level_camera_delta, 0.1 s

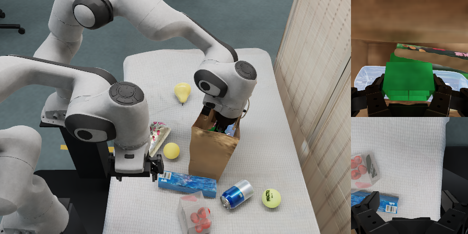R -106 818 490, -2 100 -1, -100 -2 1, 85. L 150 964 753, -15 99 5, 35 0 94, 56. Camera 1108, 0 75 66, 100 0 0

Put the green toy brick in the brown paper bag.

L500500500500500500518
